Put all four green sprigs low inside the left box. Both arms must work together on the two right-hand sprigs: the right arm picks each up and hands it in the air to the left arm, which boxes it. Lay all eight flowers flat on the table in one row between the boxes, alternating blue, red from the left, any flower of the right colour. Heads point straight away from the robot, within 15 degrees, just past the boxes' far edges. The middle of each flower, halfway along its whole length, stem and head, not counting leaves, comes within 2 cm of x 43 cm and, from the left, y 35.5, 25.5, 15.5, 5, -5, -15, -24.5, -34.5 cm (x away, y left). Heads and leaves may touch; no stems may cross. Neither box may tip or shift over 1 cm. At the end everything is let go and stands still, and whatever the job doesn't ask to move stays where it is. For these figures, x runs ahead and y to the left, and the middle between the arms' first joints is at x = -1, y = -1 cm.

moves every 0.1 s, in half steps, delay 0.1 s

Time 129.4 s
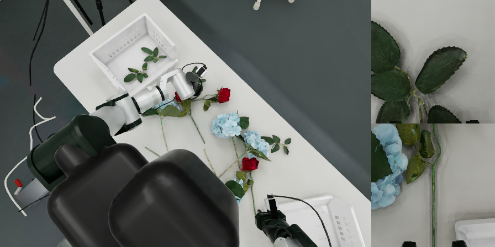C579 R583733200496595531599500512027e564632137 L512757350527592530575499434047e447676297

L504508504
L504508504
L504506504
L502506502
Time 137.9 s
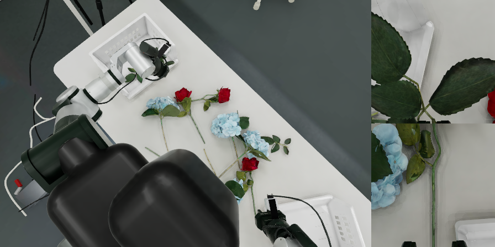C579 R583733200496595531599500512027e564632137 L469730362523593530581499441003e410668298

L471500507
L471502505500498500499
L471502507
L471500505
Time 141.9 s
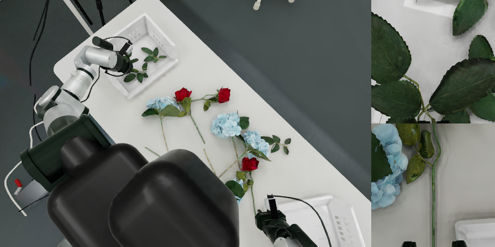C579 R583733200496595531599500512027e564632137 L424747373518594529585500447003e402664297

L508516499
L506518499
L506516501
L508514499
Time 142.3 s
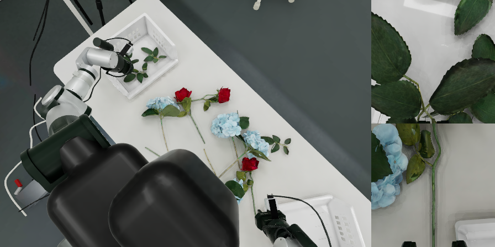C579 R583733200496595531599500512027e564632137 L425750374518594529585500447003e403664298

L508514499
L506512499
L506510499
L506508499
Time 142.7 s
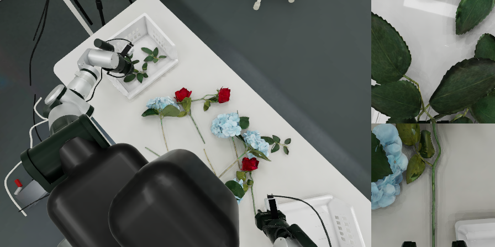C579 R583733200496595531599500512027e564632137 L425752374518594529585500447003e405665299

L506510499
L506510499
L506510499
L506508499
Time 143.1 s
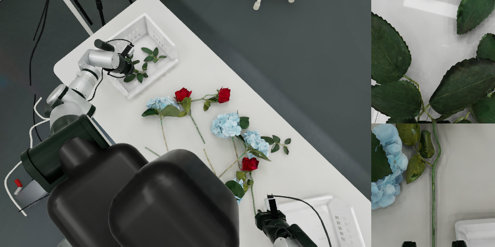C579 R583733200496595531599500512027e564632137 L425753374518594529585500447003e406665299

L506508499
L508508499
L506510497
L505512495
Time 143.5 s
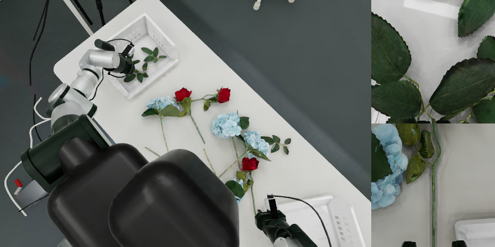C579 R583733200496595531599500512027e564632137 L425753375518594530585500447003e407665300

L505514493
L505516491
L503518488
L504518486
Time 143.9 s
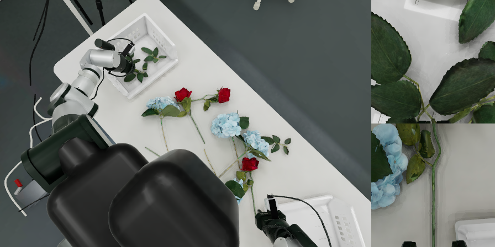C579 R583733200496595531599500512027e564632137 L426754376519593531585500447003e408666301

L502518484
L502518482
L500518482
L500518482
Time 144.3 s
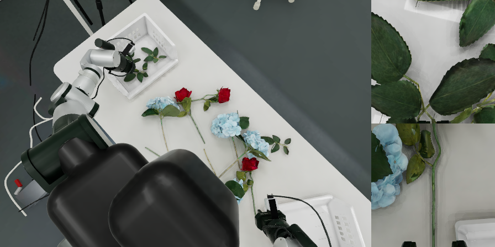C579 R583733200496595531599500512027e564632137 L426754377519593531585500447003e409666301

L500518482
L500518480
L500518480
L500518480
L500518480496500502540
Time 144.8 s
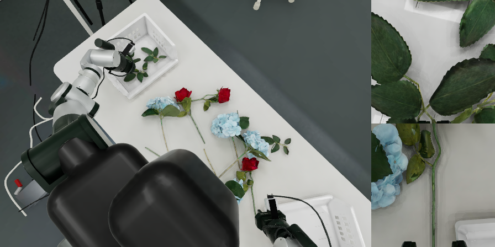C579 R583733200496595531599500512027e564632137 L426754377519593531585500447003e409666301

L500518480496500502540
L503516478494500499534
L504516480494500499515
L504514482496500500505
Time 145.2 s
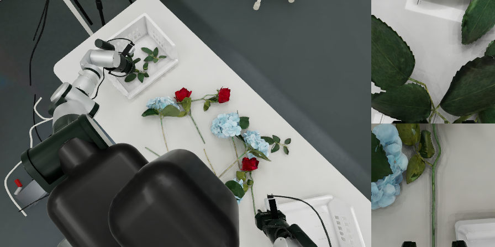C579 R583733200496595531599500512027e564632137 L426754377519593531585501447044e409666301

L504514484
L504514484
L504514484
L504514484
L504514484
L504514484
L504514484
L504514484
L504514484
L504514484
L504514484
R495498505498504500500 L502502480
